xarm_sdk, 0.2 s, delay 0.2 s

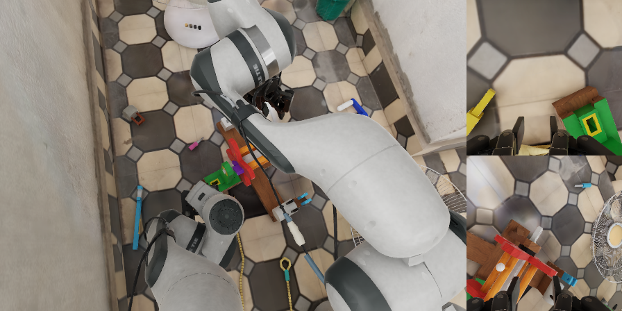R 599 -114 312, -29 -37 -89, -52 -71 46, 42. L 421 78 70, 19 2 -98, 98 -10 19, 33. Camera 308 115 1003, 27 -14 -95, -21 -97 8
right.set_servo_cartesian([599.1, -114.1, 312.1, 152.3, 0.7, -36.7])
right.set_gripper_position(398)
left.set_servo_cartesian([421.1, 77.8, 70.0, 169.0, -2.5, 84.7])
left.set_gripper_position(315)

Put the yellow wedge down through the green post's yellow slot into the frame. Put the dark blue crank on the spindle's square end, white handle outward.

right.set_servo_cartesian([618.0, -177.9, 339.6, 152.3, 5.3, -18.2])
right.set_gripper_position(399)
left.set_servo_cartesian([372.9, 60.7, 71.3, 170.8, -22.8, 69.3])
left.set_gripper_position(318)
